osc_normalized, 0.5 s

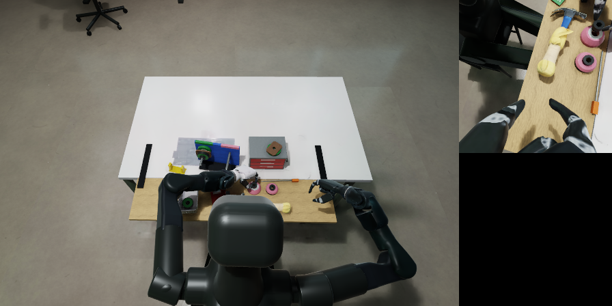R 387 -305 176, -17 47 -86, 95 30 -3, 31, tips 8 91 174, 9 141 189, -5 90 119, -23 94 124, -42 95 121. L 489 -62 59, -21 -26 -94, 78 -62 0, 28, tips -14 110 164, -14 163 173, 1 110 113, 22 112 112, 38 116 113. Camera -89 12 1257, 53 4 -85, 4 -100 -1

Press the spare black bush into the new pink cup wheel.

[0.000, 0.000, 0.000, 0.000, 0.000, 0.000, 0.17, 0.000, 0.000, 0.000, 0.000, 0.000, 0.000, 0.000, 0.000, 0.000, 0.000, 0.000, 0.000, 0.000, 0.000, 0.000, 0.039, -0.021, -0.059, 0.001, 0.001, -0.001, 1.00, 0.000, 0.000, 0.000, 0.000, 0.000, 0.000, 0.000, 0.000, 0.000, 0.000, 0.000, 0.000, 0.000, 0.000, 0.000]
